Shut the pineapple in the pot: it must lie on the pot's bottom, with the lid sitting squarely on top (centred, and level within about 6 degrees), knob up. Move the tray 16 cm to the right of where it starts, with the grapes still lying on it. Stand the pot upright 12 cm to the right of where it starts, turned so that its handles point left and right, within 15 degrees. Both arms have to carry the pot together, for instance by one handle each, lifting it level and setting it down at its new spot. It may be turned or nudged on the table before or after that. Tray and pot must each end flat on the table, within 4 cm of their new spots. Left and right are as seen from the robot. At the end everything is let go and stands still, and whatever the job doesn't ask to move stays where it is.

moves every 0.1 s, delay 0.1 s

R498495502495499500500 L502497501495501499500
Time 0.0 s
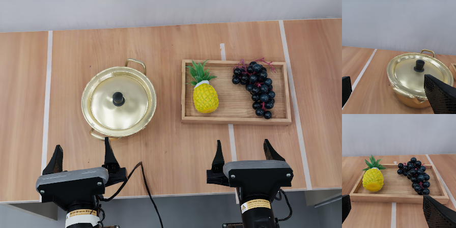C570 R540697305495537593600503504093 L460692303490526596599492513093

R497491504490498500500 L503495502491502498500
R494483510484497500500 L506489506485503498500
R492478515480496500500 L508484509482503497500
R490479522478496499500 L510484513480503497500
R489482525477496499500 L511486516479503497500
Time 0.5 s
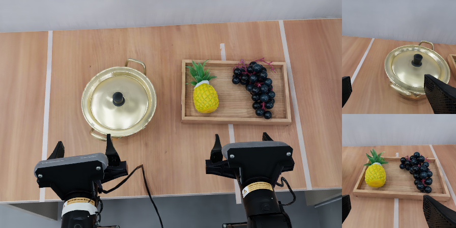C570 R538693308493556583600504506093 L461690304493544589599492512093

R487488529477496499500 L513489519478503497500
R487492531476496498500 L515491521477503498500
R485498534476496497500 L516495523477503499500
R484503536476496497500 L517497525478502499500
R483509536477497497500 L518501525479502500500
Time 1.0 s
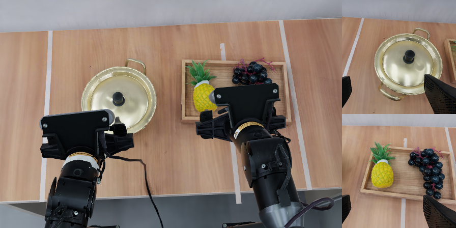C570 R532690320491581558599503510093 L466687312497571570599494510093

R485512532479497497500 L519503524481501500500
R487511525484498498500 L516504519485501500500
R489510520488498498500 L514504515488501501500
R490509516490498498500 L512504513490501501500
R491508513491498498500 L511503511492500500500
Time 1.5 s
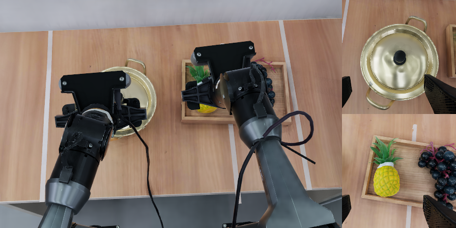C570 R526696332494594533599502513093 L472690321497587549600498508093

R492507511493499499500 L509502510493500500500
R494505509494499499500 L508501508495500500500
R494504508496499499500 L508500507496500500500
R495503507496499499500 L508500506496500500500
R495501505497499500500 L507500505
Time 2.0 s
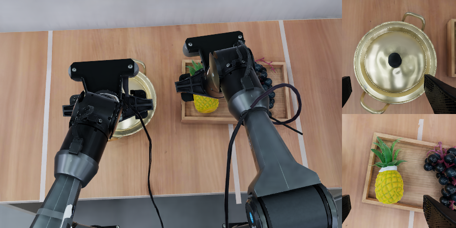C570 R524699336495597525599501515093 L473691323496591542600500508093

R496501506497500500500 L506500505497500499500
R495502506497499500500 L506500506497500499500
R496502505 L506499505
R497500502 L505499504
R497498501 L504498502
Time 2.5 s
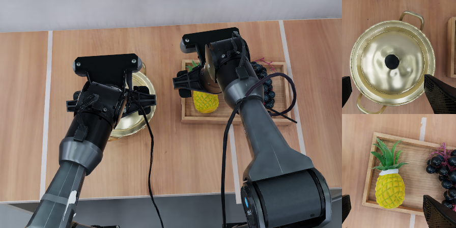C570 R524701337496598521599501515093 L475692325496592538600501508093

R498498501 L504498502
R498498501 L504497502
R498497501 L504497502
R498497502 L504497502
R498498502 L504498502
R498498501 L504498502
R498498501 L503498502
R498498501 L502498502
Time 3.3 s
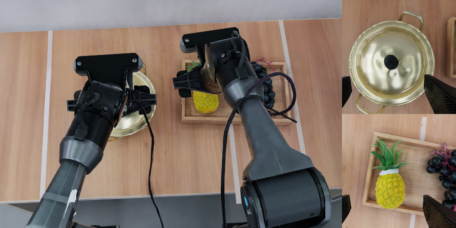C570 R523701337496598521599501515093 L475692325496592538600501508093

R498498501 L502498501
R498498501 L502499501
R498498501 L502499501
R498498501 L502499501
R498499501 L502499501
L502499501
L502499501
L502499501
hold
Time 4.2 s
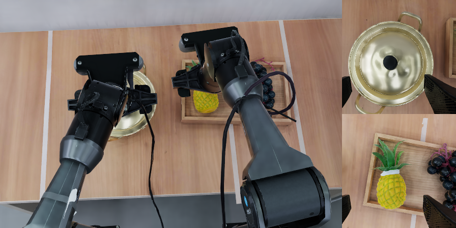C570 R523701338496598521599501515093 L475692325497592538600500508093

hold
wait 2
R500507502495498499494 L499509507499500500494
R499515505491496499494 L499519514498500500494
R499528507487494499488 L499528520498500500488
R499537507485493499488 L498532524499500500488
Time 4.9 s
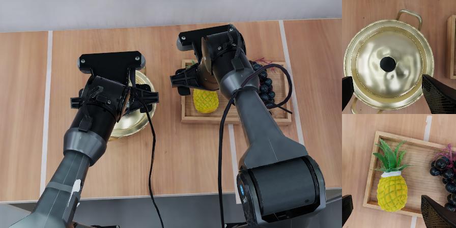C570 R522705339496599513598502519083 L476697328497594535600501508083

R501528505489495499492 L497523517500500500488
R503528502494498500500 L497519511501500500488
R503532501 L497517507501500500488
R503528501 L497516506501500500488
R503522500 L497514505501499500488
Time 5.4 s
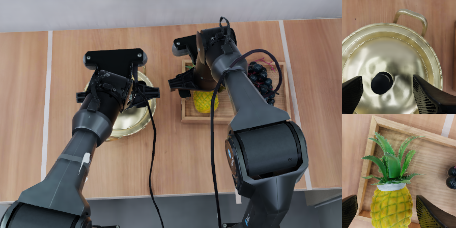C570 R521718340496600502597503523076 L476705333497594534600500507060

R503511500 L497508503501499500488
R503505501 L496504502501499500488
R503503500500500500494 L496502501501499500488
R504503499500500500494 L496502501501499500488
R504502500500500500488 L497502501501500500488
